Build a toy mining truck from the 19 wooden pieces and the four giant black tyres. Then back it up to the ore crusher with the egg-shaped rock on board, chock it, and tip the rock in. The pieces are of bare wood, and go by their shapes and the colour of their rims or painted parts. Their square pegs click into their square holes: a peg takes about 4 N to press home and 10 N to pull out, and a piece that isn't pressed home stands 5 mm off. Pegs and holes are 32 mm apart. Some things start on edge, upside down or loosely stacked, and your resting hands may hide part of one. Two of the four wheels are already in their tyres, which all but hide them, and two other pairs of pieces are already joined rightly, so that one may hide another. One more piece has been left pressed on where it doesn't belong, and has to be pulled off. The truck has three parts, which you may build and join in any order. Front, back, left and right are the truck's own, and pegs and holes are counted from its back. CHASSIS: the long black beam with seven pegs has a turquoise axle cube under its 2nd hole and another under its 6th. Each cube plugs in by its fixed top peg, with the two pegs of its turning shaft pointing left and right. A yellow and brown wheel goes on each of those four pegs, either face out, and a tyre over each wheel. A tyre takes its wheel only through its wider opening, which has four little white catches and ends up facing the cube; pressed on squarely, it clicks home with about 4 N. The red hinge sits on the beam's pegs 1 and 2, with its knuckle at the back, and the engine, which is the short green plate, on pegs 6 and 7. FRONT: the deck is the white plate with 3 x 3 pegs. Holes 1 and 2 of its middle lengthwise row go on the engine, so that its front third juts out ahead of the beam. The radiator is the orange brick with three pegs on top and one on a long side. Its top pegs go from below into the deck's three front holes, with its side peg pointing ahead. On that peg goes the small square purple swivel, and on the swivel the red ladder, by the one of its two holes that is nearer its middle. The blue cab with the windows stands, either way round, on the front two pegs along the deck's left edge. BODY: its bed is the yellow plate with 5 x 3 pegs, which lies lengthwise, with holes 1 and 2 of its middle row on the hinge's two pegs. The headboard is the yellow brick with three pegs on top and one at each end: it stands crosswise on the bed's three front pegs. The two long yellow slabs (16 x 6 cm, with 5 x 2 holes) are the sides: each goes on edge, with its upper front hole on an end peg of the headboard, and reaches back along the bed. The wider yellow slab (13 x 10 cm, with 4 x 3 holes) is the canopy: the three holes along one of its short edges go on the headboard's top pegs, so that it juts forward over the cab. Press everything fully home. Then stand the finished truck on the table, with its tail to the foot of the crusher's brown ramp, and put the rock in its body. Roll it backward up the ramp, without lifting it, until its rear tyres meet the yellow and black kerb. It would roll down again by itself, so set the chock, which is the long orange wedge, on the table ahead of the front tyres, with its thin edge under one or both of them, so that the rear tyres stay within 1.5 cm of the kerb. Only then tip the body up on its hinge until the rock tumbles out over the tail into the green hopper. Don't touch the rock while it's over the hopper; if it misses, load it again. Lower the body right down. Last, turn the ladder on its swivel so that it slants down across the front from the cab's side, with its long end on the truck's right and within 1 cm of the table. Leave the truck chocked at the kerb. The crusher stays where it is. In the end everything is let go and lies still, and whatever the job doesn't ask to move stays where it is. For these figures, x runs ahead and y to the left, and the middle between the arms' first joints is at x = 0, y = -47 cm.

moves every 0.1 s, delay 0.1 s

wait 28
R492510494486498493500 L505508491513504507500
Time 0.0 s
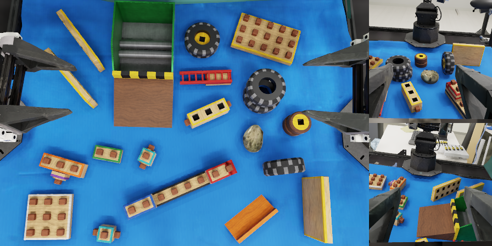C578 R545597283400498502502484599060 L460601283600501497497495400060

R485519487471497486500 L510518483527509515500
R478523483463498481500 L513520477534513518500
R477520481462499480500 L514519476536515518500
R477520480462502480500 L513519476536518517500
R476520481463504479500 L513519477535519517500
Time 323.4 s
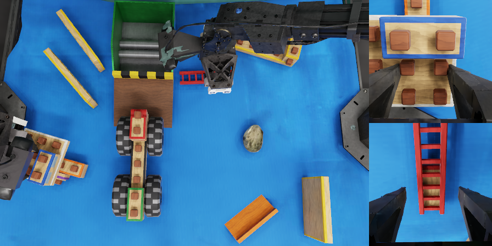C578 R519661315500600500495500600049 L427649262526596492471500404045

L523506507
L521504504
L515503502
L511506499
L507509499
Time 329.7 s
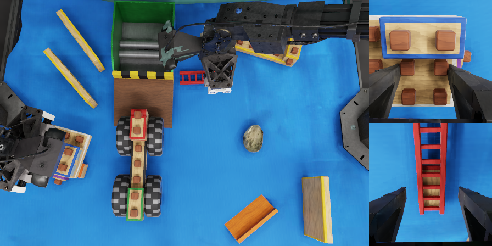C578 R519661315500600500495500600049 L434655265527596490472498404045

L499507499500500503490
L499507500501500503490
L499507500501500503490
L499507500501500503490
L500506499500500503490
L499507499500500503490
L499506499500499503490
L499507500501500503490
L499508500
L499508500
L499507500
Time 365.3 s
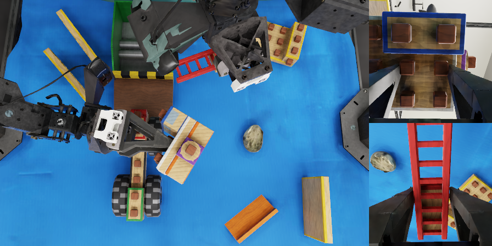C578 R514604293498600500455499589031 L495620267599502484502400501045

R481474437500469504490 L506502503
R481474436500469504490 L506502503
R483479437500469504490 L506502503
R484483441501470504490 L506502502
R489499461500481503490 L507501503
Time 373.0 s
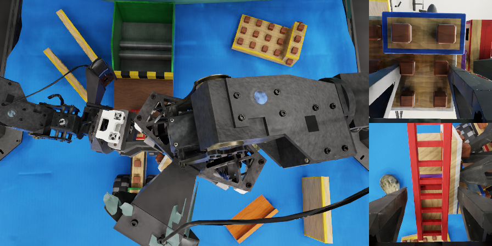C578 R504603262494600499415496552046 L496620267599502484502400501045

R509466521497498501500 L504500502
R518480541496496501500 L504500502
R523487558496496503500 L495503490513504508490
R528492561495496503500 L486505476524510516490
R528497559495496503500 L479506468531514520490
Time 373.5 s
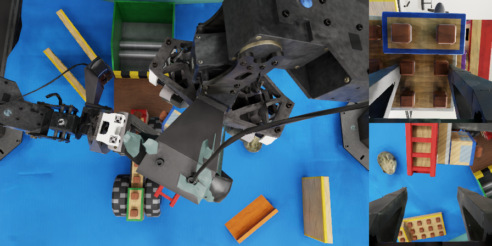C578 R512597280494600494412498547046 L493622264597514481511401487045

R528498557495496503500 L478504464533517520490
R528499556495495503500 L478505466534519519490
R528499557495495503500 L479503467534520518490
R527499557496496503505 L481504470534520518490
R527500556496496502505 L482503469533521518490
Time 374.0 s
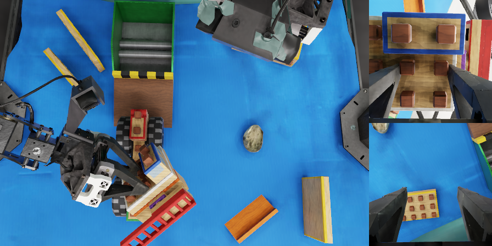C578 R524598307492599488408497540048 L482625250579555473526430434045

R527501556495496502500 L482502470531521518490
R527502557495496502500 L482504471531521519490
R527501557495496502500 L483506471532522519490
R526504558495495502500 L483507471533522519490
R522517552496496502500 L486515476528518517490
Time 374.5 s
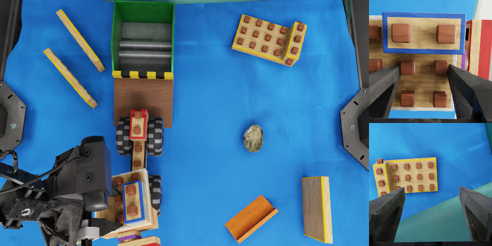C578 R538599333491598481406497533051 L472626238551585486511477403045

R518529546497497503500 L488525480523515515490
R509548527497498502500 L495520488513508509490
R502560512 L501511494506503504490
R498567502 L504504497
R498568500 L504501498
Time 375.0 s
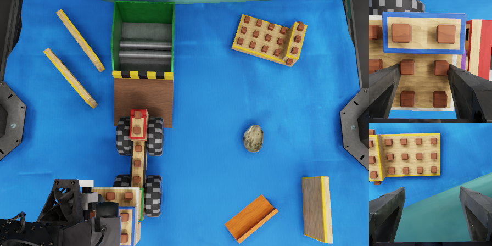C578 R543619346489597479405496531051 L468632233539592498500497400045

R498569499 L503501497
R498569498 L503502497
R498569498 L503501497
R497568498 L504501497
R498558498 L504502497
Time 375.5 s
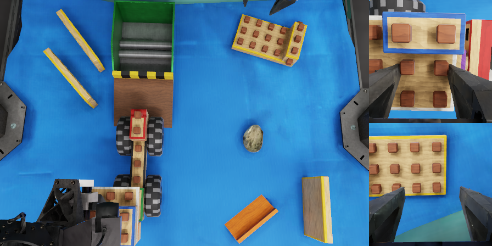C578 R543651346489597479405496531051 L468632233539592498500498400045

R498547499 L504502497
R498528498 L504501497
R498513498 L504502498
R498504499 L503502497
R499503498 L503501497
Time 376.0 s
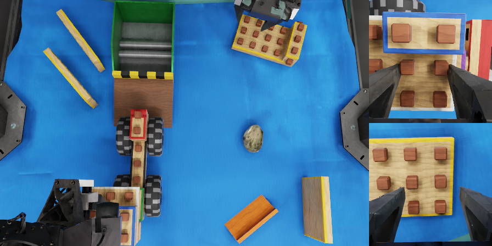C578 R543660346489597479405495531051 L468632233539592498500498400045

R499503498 L503502497
R499503498 L504502498
R498502498 L504502496
R499502499 L504502497
L503502498
R499502499 L504501497
R499501499 L504502497
R499501499 L504501497
R499502499 L503501497
R498501499 L503502497
L504502497
L504503498
L503502497
L504501497
L504502497
L504502498
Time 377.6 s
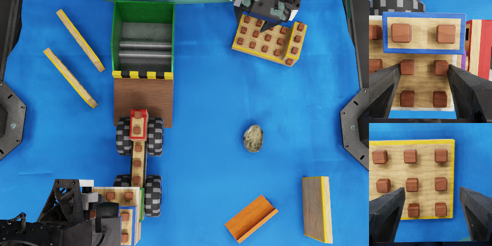C578 R543661345489597478405496531051 L469632233539592498500498400045

L504502497
L503502497
L503502497
L503502497
L503502497
L504502498
L504502497
L503502497
L515498491
L525495487500501499490
L524495488
L517507494
L512514499
L510518501
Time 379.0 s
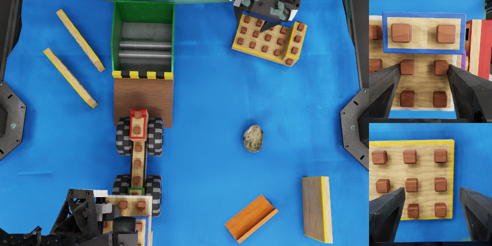C578 R543661345488597478405496531051 L475632229540592497498497400045

L508518503
L505515504
L502515506
L502513505
L502515509
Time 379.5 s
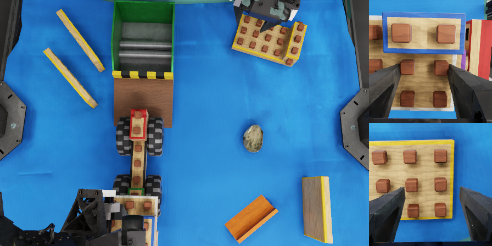C578 R543661345488597478405496531051 L476636230541591496498497400045

L502513508
L502514510
L502511507
L502509505
L501506503
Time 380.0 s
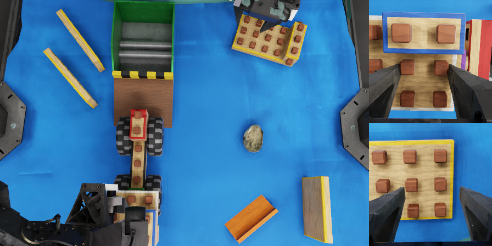C578 R543661345488597478405496531051 L477638232541591497498497400045

L501506503
L502506503
L501507502
L501506503
L501506503
L501507503
L502505502
L501507503
L501506503
L501506502
L501506502
L501509503502500502490
L500512504503499503490
L500513504503500503490
L500511503502499502490
L500509501
L500508502
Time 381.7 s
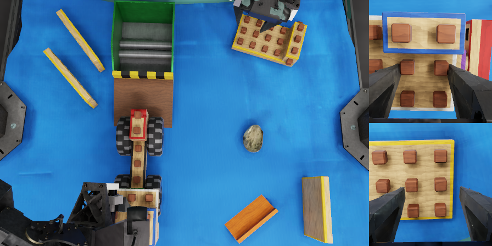C578 R543661345488597478405496531051 L477639232540592498498499400045

L501507501
L499508501
L500507501
L500507501
L500507500
L500507501
L500507500
L500505500
L500503500
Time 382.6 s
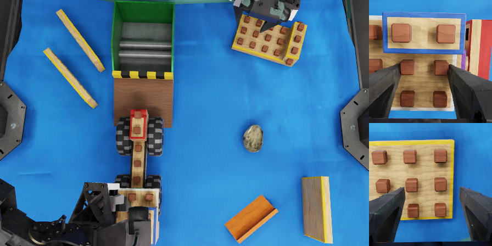C578 R543661345488597478405496531051 L476640233539592499499500400045

L500503500
L500503501
L500503501
L500503501
L500503501
L501502501
hold
L500503501
hold
L500502501
L500503501
L500504501
L501501500
L500503501
hold
L501503501
L500502501
hold
L500502500
L500502501
L500503500
L500503500
hold
L500502501
L500502501
L500503500
L500502501
L500503501
L500503501
L499502500
L500505501501500501490
L500508500
L499511501502500502490
R502501499 L500511501502499502490
R500500500 L499509500
L498506500
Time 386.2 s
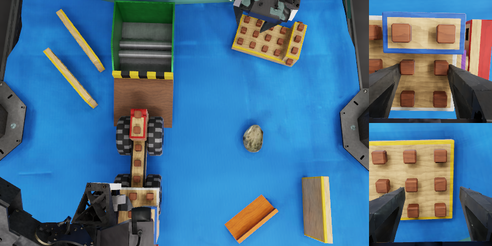C578 R543661345488597478405496531051 L477643233538593501499501400045

L499506501
L500505501
L498512502499500502490
L498519501498500501490
L496525503497500501490
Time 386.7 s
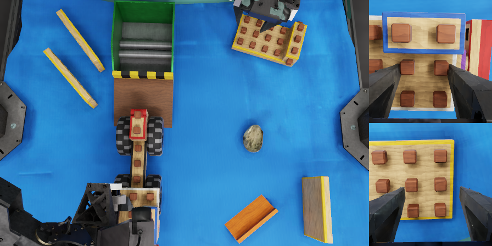C578 R543661345488597478405496531051 L477644232539592499498500400045

L497527504497500501490
L497524505498499503490
L496524507500498504490
L496524508501497505490
L496525510502498506490
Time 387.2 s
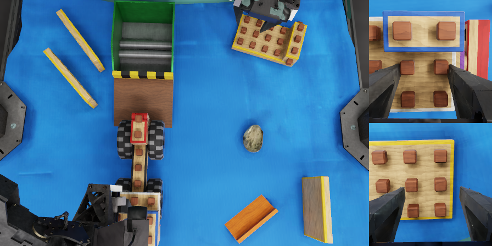C578 R543661345489597478405496531051 L477644231543590494496495400045

L497518510503497506490
L498509509503497505490
L499503509504497505490
L499497506503498505490
L499498504502498504490
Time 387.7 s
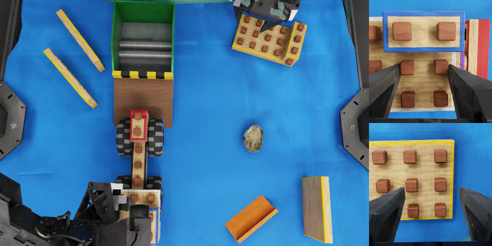C578 R543661345489597478405496531051 L477644233539592497498498400045

hold
L502498499
L502498499
L502499499
L502499500
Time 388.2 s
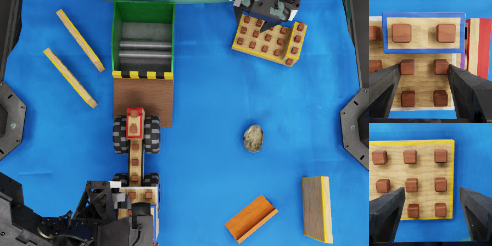C578 R543661345489597478405496531051 L476644233537593499499499400045

L502499499
L502499499
L502499499
L502499500
L502499500
L502499500
L502499499
L502499500
hold
L502499499
R502504499499500498500 L502499499500500500514
R503508498498500497500 L502499499500500500511
R503510498498500497500 L502484500500500499508
R502510498 L501470502
R501508497498500498500 L501469502
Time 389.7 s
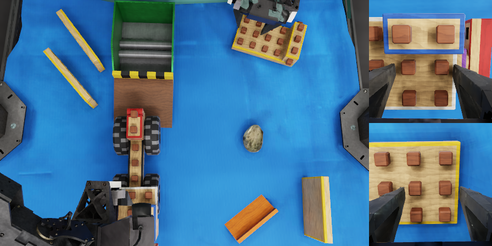C578 R544664345491597476405499531051 L476640234537593500499500400055

R502508497 L497477515499505499500
R502508496498500498500 L492487528499508501500
R502508497 L489492540500509502500
R501505498499500499500 L491497530500505501500
R501503498 L489501529500505501495
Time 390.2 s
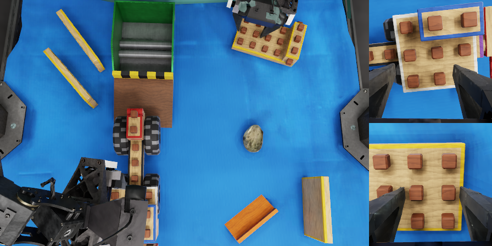C578 R544666345493596474405501531051 L474634244536593496488501401055

R500502498 L488503532500507502495
R501502498 L486504539500508502500
R501501498 L490505531499504502500
R500501498 L489504530499505501500
R498499499 L487505533500508502500
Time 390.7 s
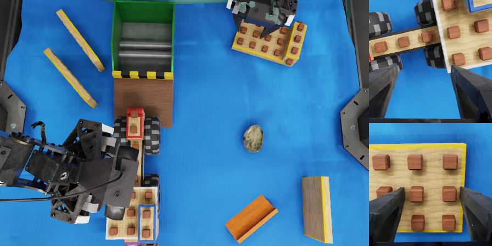C578 R544667344493596474405502531051 L468635258533594492473501404051

R498499499 L486505539499508502500
R498499499 L489505530499504502500
R498499499499500499480 L488506529499504502495
R498499499500500500480 L485507532499507502495
R499500498500500500487 L484507539500508502500
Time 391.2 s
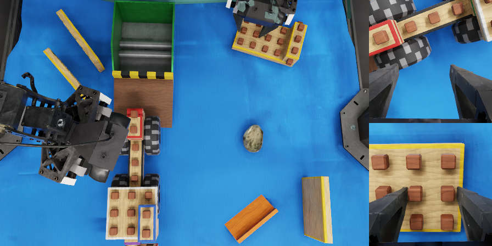C578 R544666345494596473405502531045 L463636273530595488460502408047

R499499499500500500487 L488506529499504502500
R499500498500500500487 L488506527499505502500
L486507530499508503500
R499499499 L485507538498507503500
R499499498 L488507528498504502500
